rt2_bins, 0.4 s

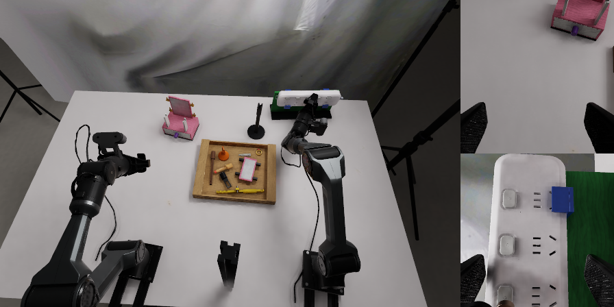R 617 -309 109, 90 -43 0, -1 -1 -100, 85. L 256 325 227, 62 6 -78, 10 -100 0, 84. Camera -119 -6 930, 51 2 -86, 5 -100 0

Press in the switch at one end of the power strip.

0 115 137 129 128 130 130 36 128 128 128 128 128 128 41
